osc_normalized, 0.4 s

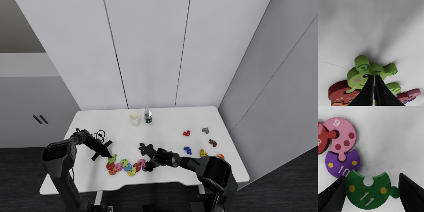R 238 -7 54, 25 19 -95, 60 -80 0, 60. L 303 268 27, -19 -51 -84, 67 -69 27, 0. Camera -81 -15 880, 69 -4 -72, -5 -100 1

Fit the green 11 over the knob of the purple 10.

[-0.137, 0.068, 0.003, 0.027, -0.032, 0.228, 0.01, 0.000, 0.000, 0.000, 0.000, 0.000, 0.000, 1.00]
